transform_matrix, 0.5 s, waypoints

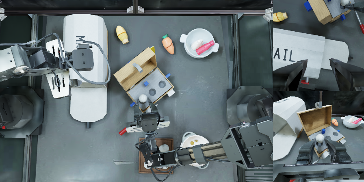R 38 -31 97, 92 14 -37, 15 -99 0, 30. L 113 177 239, 4 -29 -96, -98 -18 1, 41. Camera -8 0 851, 11 -1 -99, 0 -100 1
right matrix: 0.362 0.150 0.920 0.038 0.057 -0.989 0.139 -0.031 0.930 0.002 -0.367 0.097; gripper: 0.030
left matrix: 0.174 -0.984 0.042 0.113 -0.939 -0.178 -0.293 0.177 0.295 0.011 -0.955 0.239; gripper: 0.041

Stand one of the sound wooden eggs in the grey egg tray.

right matrix: 0.359 0.155 0.920 0.034 0.057 -0.988 0.144 -0.029 0.932 0.001 -0.363 0.085; gripper: 0.000
left matrix: 0.170 -0.985 0.042 0.113 -0.941 -0.175 -0.290 0.177 0.293 0.010 -0.956 0.238; gripper: 0.042
